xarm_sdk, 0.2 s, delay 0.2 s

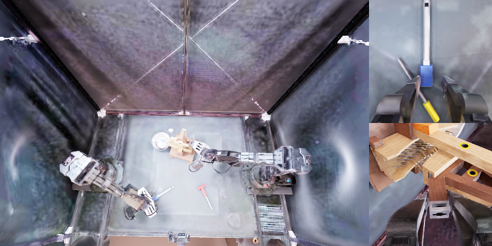R 168 -52 159, 50 58 -64, 17 66 73, 22. L -132 160 28, 10 -16 -98, -85 -53 0, 31. Camera -165 3 1142, 42 -1 -91, 1 -100 1
right.set_servo_cartesian([167.8, -51.7, 159.0, 131.4, 13.6, 150.6])
right.set_gripper_position(291)
left.set_servo_cartesian([-132.1, 159.6, 28.1, 179.9, -11.1, -57.8])
left.set_gripper_position(411)

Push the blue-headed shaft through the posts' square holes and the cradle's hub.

right.set_servo_cartesian([167.1, -56.4, 139.4, 132.5, 14.1, 151.1])
right.set_gripper_position(127)
left.set_servo_cartesian([-127.7, 159.2, 18.1, 180.6, -11.0, -57.7])
left.set_gripper_position(427)
